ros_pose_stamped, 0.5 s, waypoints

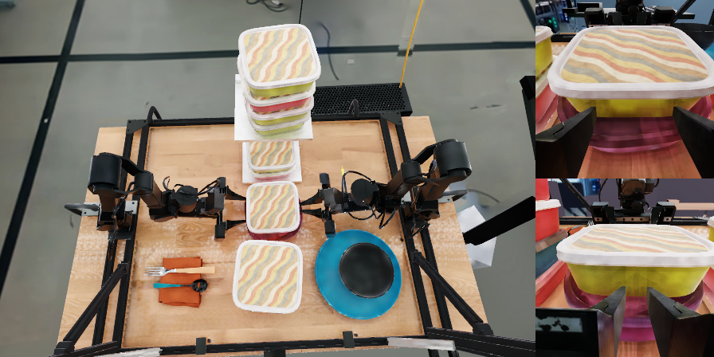R 12 -102 85, 1 96 -28, 100 -1 -1, 17. L 14 76 75, 0 -96 -27, -100 0 -1, 65. Camera -256 16 968, 38 -2 -92, -4 -100 0
right_pose: {position: {x: 0.0120, y: -0.1025, z: 0.0850}, orientation: {x: -0.570, y: -0.560, z: -0.424, w: 0.426}}
right_gripper: {position: 0.0172}
left_pose: {position: {x: 0.0139, y: 0.0761, z: 0.0747}, orientation: {x: 0.562, y: -0.565, z: 0.429, w: 0.426}}
left_gripper: {position: 0.0653}

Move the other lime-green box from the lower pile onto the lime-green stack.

right_pose: {position: {x: 0.0151, y: -0.1288, z: 0.0904}, orientation: {x: -0.574, y: -0.561, z: -0.420, w: 0.423}}
right_gripper: {position: 0.0166}
left_pose: {position: {x: 0.0178, y: 0.1025, z: 0.0803}, orientation: {x: 0.565, y: -0.567, z: 0.424, w: 0.423}}
left_gripper: {position: 0.0655}
